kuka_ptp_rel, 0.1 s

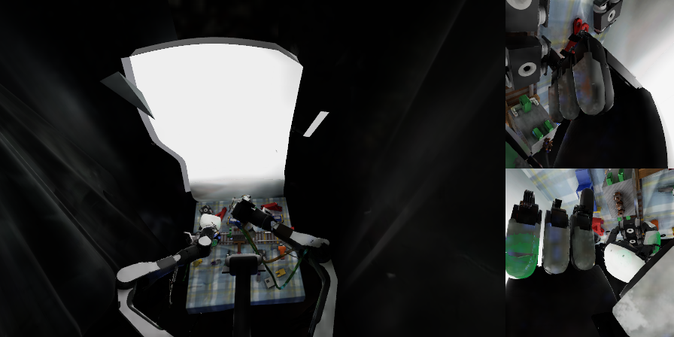R joints 4 -99 90 -28 -64 -44, 481 -22 160, -45 14 -88, -88 -21 42, 90, tips 48 137 67, 57 20 76, 27 85 -6, 44 78 -15, 57 75 -29. L joints 26 -73 66 83 43 -23, 501 166 32, 0 -33 -94, 100 -1 0, 55, tips 36 -113 74, 41 -34 82, 19 -77 4, 34 -75 -9, 48 -74 -22. Camera -47 -45 1183, 64 0 -77, -3 -100 -3

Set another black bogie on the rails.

R: GRIP(94.7)
L: PTP_REL {A1 0.11, A2 -0.07, A3 0.06, A4 0.10, A5 0.00, A6 -0.30}
L: GRIP(39.9)
